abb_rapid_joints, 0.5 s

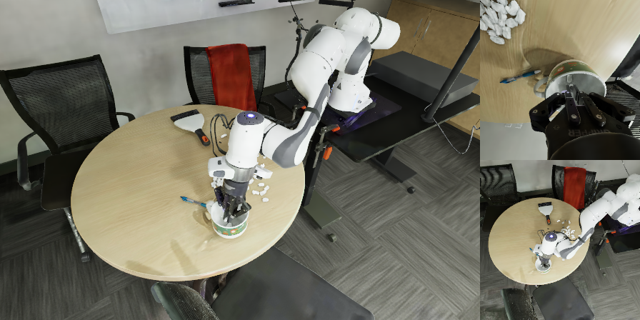R joints 25 71 -11 -54 13 140 -6, 801 282 63, 26 9 -96, -33 95 0, 12. Camera 1023 710 776, -38 -61 -69, -86 52 1
MoveAbsJ [25.1,71.1,-10.5,-53.5,12.8,139.6,-6.2], vmax, fine, tool0;
g_MoveTo 12.3;

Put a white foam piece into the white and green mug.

MoveAbsJ [24.9,71.6,-10.1,-52.8,12.6,139.5,-6.2], vmax, fine, tool0;
g_MoveTo 0.0;
